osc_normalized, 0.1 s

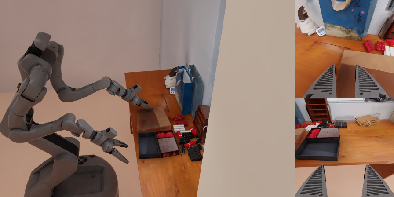R 425 -228 88, 74 0 -67, 0 -100 0, 119. L 601 248 88, 70 25 -67, 33 -94 0, 59. Base. Camera 428 -1462 1328, 8 82 -56, 100 -10 0

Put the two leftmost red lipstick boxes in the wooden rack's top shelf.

[0.000, 0.000, 0.000, 0.000, 0.000, 0.000, -0.98, 0.000, 0.000, 0.000, 0.000, 0.000, 0.000, -0.01, 0.024, -0.019, 0.000]
